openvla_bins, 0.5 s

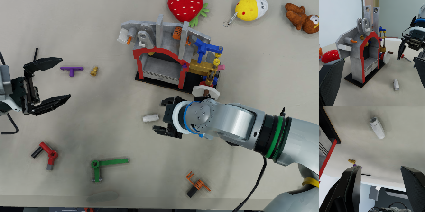R 0 22 598, -52 0 85, -23 96 -15, 49. L -197 -55 539, 94 -35 1, 33 88 -34, 81. Camera 663, 0 -36 -93

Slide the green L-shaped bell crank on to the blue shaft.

93 156 127 111 159 92 155 128 128 128 128 128 128 255
